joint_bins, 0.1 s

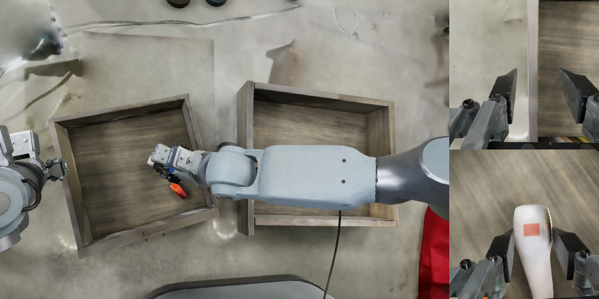R joints -7 88 -90 68 75 -23 11, 358 192 55, 15 45 -88, 94 -33 -1, 37. L joints 73 -19 -7 -105 -109 36 -44, 340 413 176, 20 5 -98, 24 -97 0, 40. Camera 296 195 871, 11 -22 -97, -2 -98 21

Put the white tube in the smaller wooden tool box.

124 128 132 125 120 126 125 0 128 128 128 128 128 128 128 99
